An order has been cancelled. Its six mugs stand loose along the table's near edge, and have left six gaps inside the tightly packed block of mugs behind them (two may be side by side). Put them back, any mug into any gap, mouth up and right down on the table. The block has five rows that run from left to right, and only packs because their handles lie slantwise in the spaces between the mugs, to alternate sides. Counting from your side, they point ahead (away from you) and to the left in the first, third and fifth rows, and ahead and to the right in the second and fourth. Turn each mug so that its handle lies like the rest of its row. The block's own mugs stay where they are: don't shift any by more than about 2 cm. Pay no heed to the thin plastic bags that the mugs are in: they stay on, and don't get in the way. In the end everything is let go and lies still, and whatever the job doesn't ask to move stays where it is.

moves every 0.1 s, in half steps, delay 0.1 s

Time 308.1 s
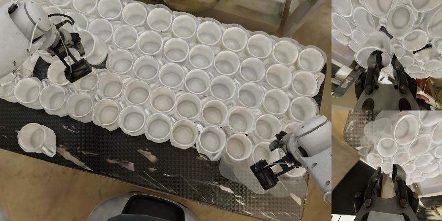C579 R578737268500600501448500585030e578615214 L430743342521597512414524455020e403635272

L502496501
L502496501
L502496501
L502496501
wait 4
L502512499
L502526499499500498500
L500530500
L498524501
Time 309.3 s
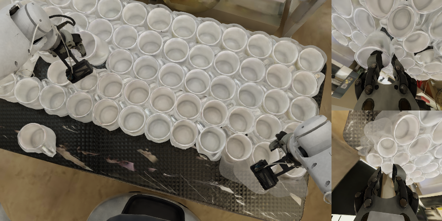C579 R578737268500600501448500585030e578615214 L431745342522597512414525455020e403636272

L493516498
L488514495
L485516491
L485518490
L495520495497500505500
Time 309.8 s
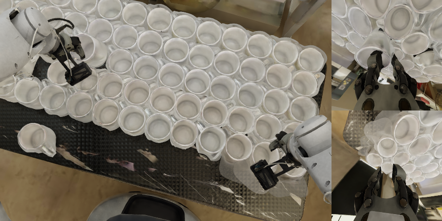C579 R578737268500600501448500585030e578615214 L429748341523597512415526455020e403639273

L502522501494500510500
L517526508489500520500
L524530512484500527500
L526544514486502526500
L520552511489502521500
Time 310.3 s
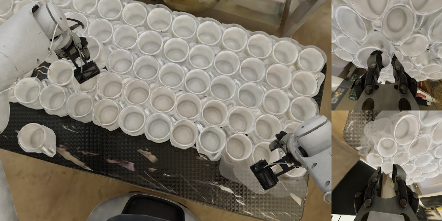C579 R578737268500600501448500585030e578615214 L431754342508600504413509452020e413644277

L507540504491502515500
L501534502498502507500
L496532501
L498532499
L500526500
